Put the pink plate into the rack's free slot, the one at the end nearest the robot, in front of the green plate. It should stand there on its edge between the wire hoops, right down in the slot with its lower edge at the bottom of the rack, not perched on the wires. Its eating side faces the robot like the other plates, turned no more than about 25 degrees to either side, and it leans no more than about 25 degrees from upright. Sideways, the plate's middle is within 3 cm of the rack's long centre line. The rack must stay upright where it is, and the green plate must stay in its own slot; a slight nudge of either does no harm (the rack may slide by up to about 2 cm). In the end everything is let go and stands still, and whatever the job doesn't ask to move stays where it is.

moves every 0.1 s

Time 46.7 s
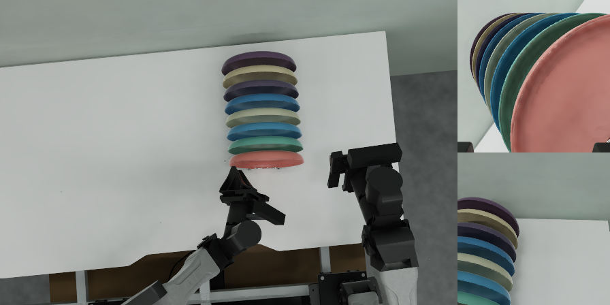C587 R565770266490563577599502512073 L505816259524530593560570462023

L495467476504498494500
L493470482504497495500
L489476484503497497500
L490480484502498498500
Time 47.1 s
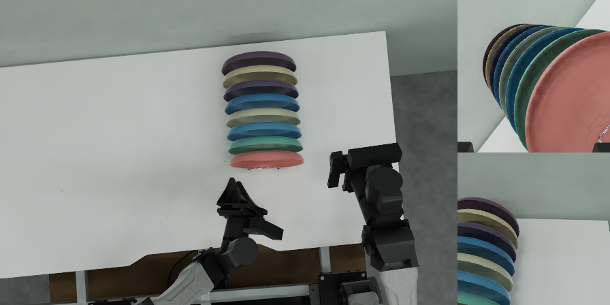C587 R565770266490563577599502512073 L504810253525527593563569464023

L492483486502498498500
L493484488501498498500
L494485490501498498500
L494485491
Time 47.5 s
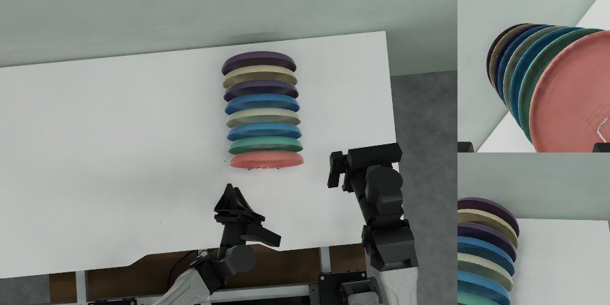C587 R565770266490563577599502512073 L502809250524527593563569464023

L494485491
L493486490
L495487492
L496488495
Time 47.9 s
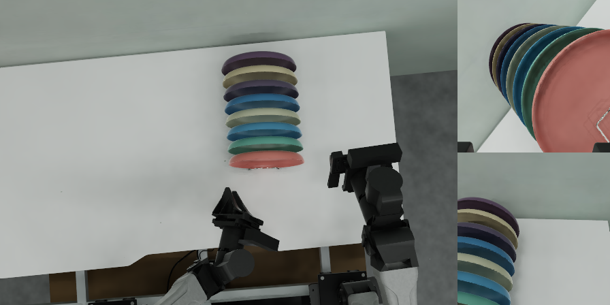C587 R565770266490563577599502512073 L501808247524527593563569464023

L497489497
L497490498
L497489498
L497489498
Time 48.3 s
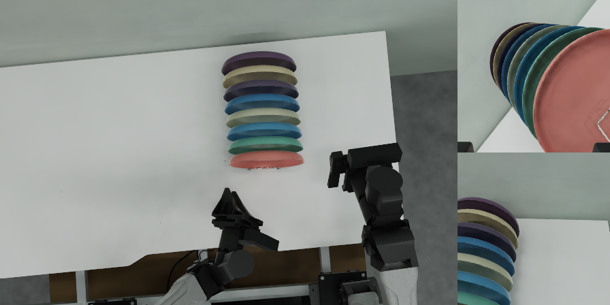C587 R565770266490563577599502512073 L501807247524527593563569464023

L498490498
L499494499
hold
hold
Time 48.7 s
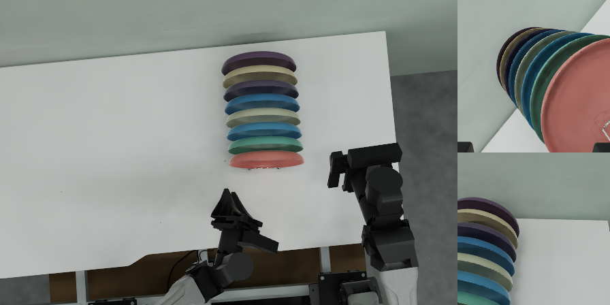C587 R565770266490563577599502512073 L500804247523525594565568466023

hold
hold
hold
hold
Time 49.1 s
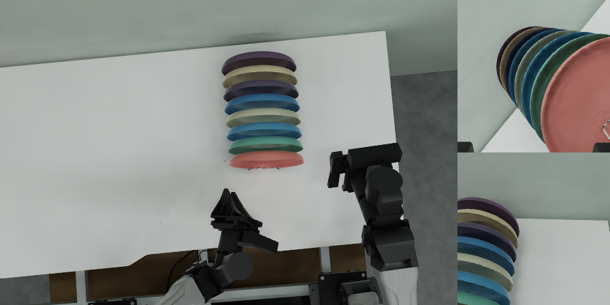C587 R565770266490563577599502512073 L500805247523525594565568466023

hold
hold
hold
hold
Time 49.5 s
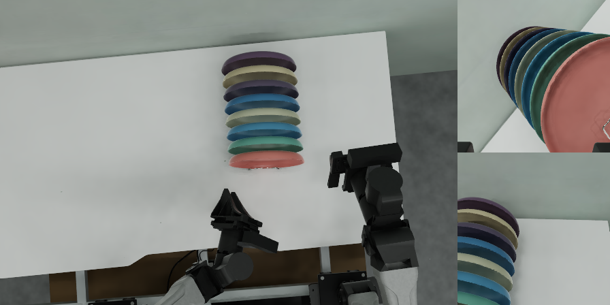C587 R565770266490563577599502512073 L500805247523525594565568466023

hold
hold
hold
hold
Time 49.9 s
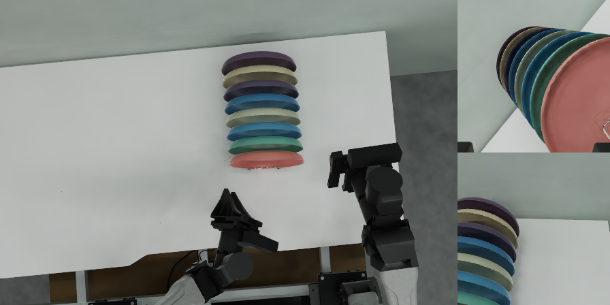C587 R565770266490563577599502512073 L500805247523525594565568466023

done
